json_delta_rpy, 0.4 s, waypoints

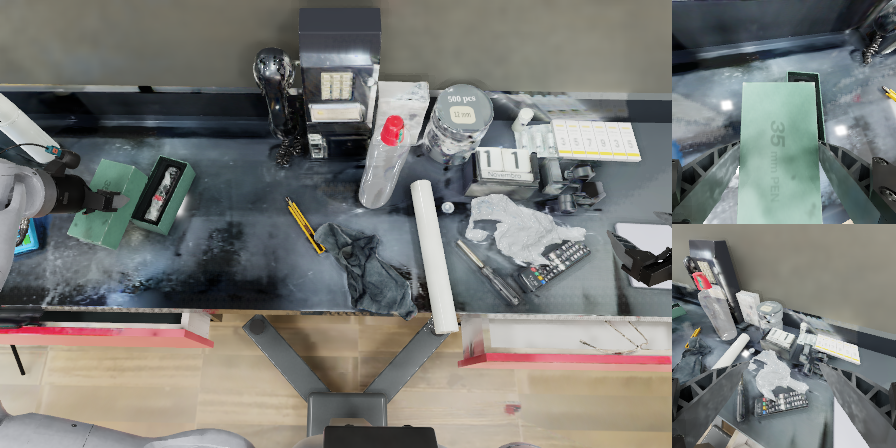R 357 -407 264, 78 30 -55, 37 -93 1, 82. L 462 483 107, 38 -22 -90, -28 -95 12, 74. Camera 114 43 899, 35 0 -94, 1 -100 0

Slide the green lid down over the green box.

{"left": {"position": {"x": 54.3, "y": -69.1, "z": -17.2}, "rotation": {"roll": 0.4, "pitch": 0.4, "yaw": -0.5}, "grip": 0.73}}
